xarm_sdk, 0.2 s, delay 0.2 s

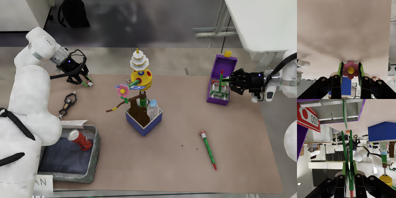R 591 -365 154, 24 90 -37, -97 25 -1, 14. L 698 301 20, -28 -58 -77, 89 -45 1, 33. Camera 28 -5 952, 51 -2 -86, -2 -100 0
right.set_servo_cartesian([590.8, -364.6, 154.1, -178.1, 68.1, -102.7])
right.set_gripper_position(136)
left.set_servo_cartesian([698.2, 301.0, 20.3, 179.5, 40.1, 63.0])
left.set_gripper_position(322)

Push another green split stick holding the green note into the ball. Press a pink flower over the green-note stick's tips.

right.set_servo_cartesian([589.8, -372.0, 117.4, -180.6, 68.4, -104.8])
right.set_gripper_position(134)
left.set_servo_cartesian([698.3, 301.1, 20.4, 179.4, 40.1, 62.9])
left.set_gripper_position(4)
